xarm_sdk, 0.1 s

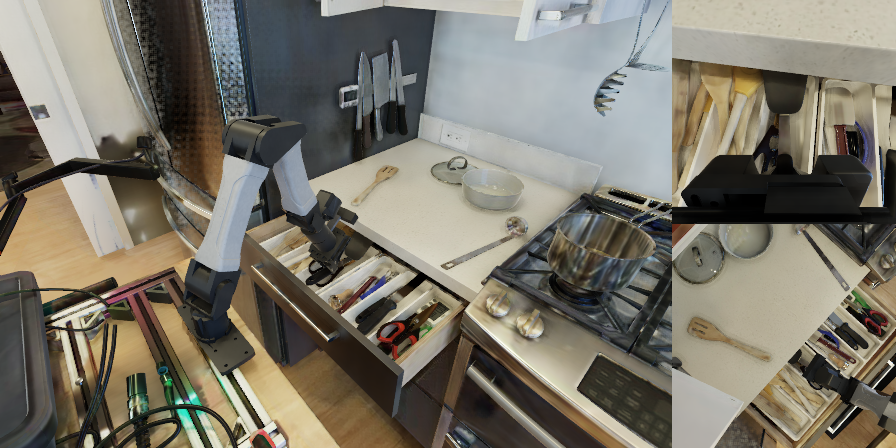R 372 98 -99, 53 10 -84, 16 -99 -2, 23. Camera -133 -518 601, 54 62 -57, 75 -66 -1
arm.set_servo_cartesian([371.7, 98.2, -98.9, -178.9, -32.6, 8.4])
arm.set_gripper_position(269)

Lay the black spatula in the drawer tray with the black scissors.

arm.set_servo_cartesian([379.8, 98.4, -106.6, -180.1, -35.4, 9.6])
arm.set_gripper_position(0)
